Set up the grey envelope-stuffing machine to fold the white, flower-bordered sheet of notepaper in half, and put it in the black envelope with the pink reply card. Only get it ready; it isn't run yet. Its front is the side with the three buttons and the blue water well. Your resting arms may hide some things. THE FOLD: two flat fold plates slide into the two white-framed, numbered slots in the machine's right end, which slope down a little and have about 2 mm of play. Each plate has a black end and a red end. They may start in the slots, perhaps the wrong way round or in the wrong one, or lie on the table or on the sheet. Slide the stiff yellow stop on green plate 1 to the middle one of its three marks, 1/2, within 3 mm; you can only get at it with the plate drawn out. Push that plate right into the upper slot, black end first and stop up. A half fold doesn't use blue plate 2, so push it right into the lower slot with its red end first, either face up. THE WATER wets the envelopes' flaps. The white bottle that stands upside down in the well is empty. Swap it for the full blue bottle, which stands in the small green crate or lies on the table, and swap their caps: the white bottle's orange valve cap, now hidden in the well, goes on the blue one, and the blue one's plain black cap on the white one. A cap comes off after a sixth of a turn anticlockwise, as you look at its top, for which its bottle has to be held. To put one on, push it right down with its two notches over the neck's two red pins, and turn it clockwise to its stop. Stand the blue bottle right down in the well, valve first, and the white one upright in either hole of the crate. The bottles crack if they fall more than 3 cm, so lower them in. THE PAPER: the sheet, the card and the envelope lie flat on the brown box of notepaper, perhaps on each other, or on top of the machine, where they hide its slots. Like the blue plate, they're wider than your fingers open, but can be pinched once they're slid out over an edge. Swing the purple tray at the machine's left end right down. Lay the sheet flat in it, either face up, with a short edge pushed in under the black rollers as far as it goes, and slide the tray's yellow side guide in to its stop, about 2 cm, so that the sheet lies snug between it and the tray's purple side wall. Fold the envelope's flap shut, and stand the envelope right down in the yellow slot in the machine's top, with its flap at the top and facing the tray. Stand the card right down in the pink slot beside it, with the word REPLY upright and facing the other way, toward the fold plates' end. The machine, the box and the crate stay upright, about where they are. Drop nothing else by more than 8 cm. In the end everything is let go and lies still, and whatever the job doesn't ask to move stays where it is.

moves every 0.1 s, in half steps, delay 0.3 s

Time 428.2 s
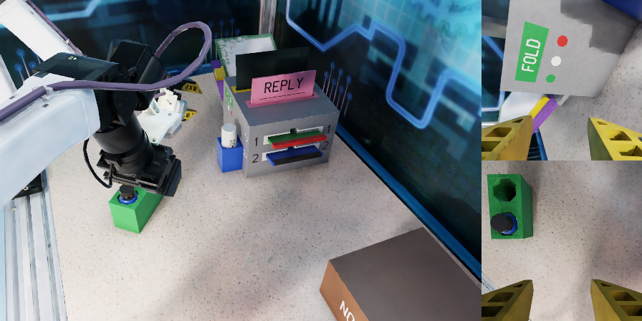C542 R468617362511594532595499469043 L479640449588542524477580445049

L521502417385420492508
L526508427396422494505
L524522435406426500500
L504532472435442506500
